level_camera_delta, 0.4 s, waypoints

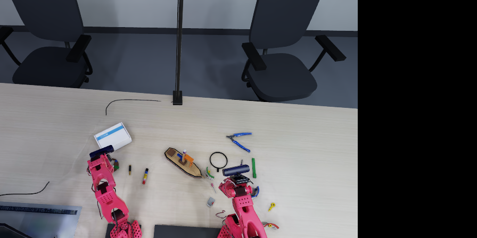R 183 788 251, -8 89 45, 70 -27 66, 11. L -272 861 303, -1 100 -1, 99 1 -13, 33. Camera 878, 2 82 57, 100 -3 0

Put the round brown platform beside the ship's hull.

R500500500500500500499 L500500500500500500467
